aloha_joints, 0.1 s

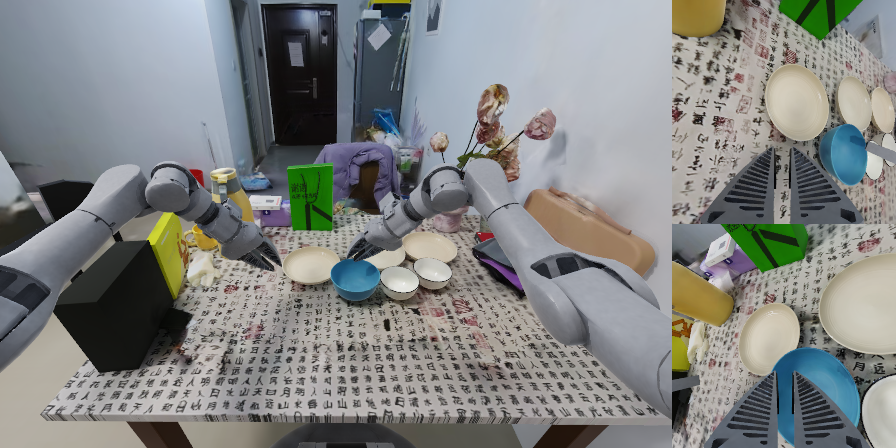R joints -21 -17 -19 -65 103 -78 -47, 516 -25 126, 33 52 -78, 16 -85 -50, 19. L joints 26 47 30 -77 -142 63 62, 475 196 126, 34 -43 -84, 16 -85 50, 19. Base. Camera -118 25 604, 86 0 -51, 0 -100 0
[0.453, 0.825, 0.519, -1.347, -2.485, 1.098, 1.090, 0.15, -0.370, -0.298, -0.336, -1.138, 1.790, -1.362, -0.824, 0.16, 0.000, 0.000, 0.000]

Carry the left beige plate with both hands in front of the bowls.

[0.453, 0.825, 0.519, -1.347, -2.485, 1.098, 1.090, 0.16, -0.370, -0.298, -0.336, -1.138, 1.790, -1.362, -0.824, 0.15, 0.010, 0.001, 0.002]
